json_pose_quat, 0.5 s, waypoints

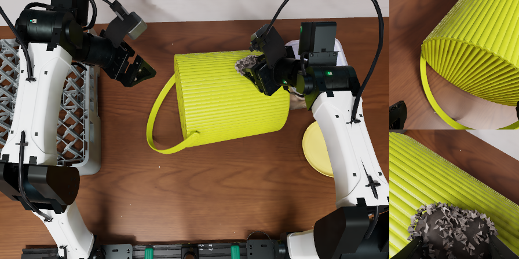R 430 -163 258, 53 51 -68, 66 -75 -5, 44. L 432 98 287, 19 -63 -75, -77 -57 29, 90. Camera 66 -15 885, 32 -1 -95, -3 -100 0
{"right": {"position": [0.430, -0.163, 0.258], "rotation": [0.164, -0.860, -0.315, -0.367], "gripper": 0.044}, "left": {"position": [0.432, 0.098, 0.287], "rotation": [0.268, 0.857, -0.375, 0.228], "gripper": 0.090}}

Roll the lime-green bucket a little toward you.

{"right": {"position": [0.428, -0.223, 0.238], "rotation": [0.164, -0.878, -0.280, -0.353], "gripper": 0.037}, "left": {"gripper": 0.091}}
